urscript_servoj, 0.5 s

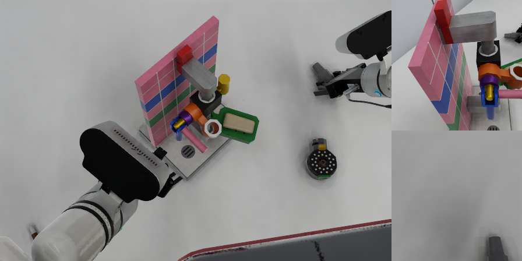R joints 34 100 -121 -36 75 29 -32, 466 -268 19, 46 19 -87, 39 -92 1, 34. L joints -5 -103 134 119 -8 -55 -6, 317 76 172, 57 -39 -73, -70 -69 -18, 0. Camera 100 55 831, 35 -6 -93, -16 -99 0
servoj([0.5860, 1.7371, -2.1096, -0.6199, 1.3063, 0.4996, -0.5539]) # right
rq_move(115) # right
servoj([-0.0872, -1.7978, 2.3368, 2.0816, -0.1381, -0.9611, -0.1054]) # left
rq_move(255) # left

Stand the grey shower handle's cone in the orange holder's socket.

servoj([0.5993, 1.7516, -2.0932, -0.5803, 1.3350, 0.4971, -0.5977]) # right
rq_move(129) # right
